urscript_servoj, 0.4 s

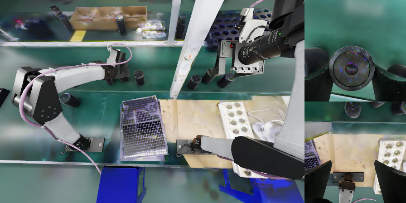R joints -11 85 108 -87 -6 -10, 272 -350 295, 45 2 -89, 2 -100 -2, 87. L joints -27 113 77 -16 -26 -28, 449 147 52, 68 14 -72, 18 -98 -2, 65. Camera 20 -79 618, 37 2 -93, 2 -100 -2
servoj([-0.1838, 1.4848, 1.8898, -1.5194, -0.1022, -0.1733]) # right
rq_move(0) # right
servoj([-0.4704, 1.9792, 1.3425, -0.2840, -0.4515, -0.4901]) # left
rq_move(66) # left

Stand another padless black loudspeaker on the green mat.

servoj([-0.4694, 1.8824, 1.3512, -0.3903, -0.4453, -0.4934]) # left
rq_move(115) # left
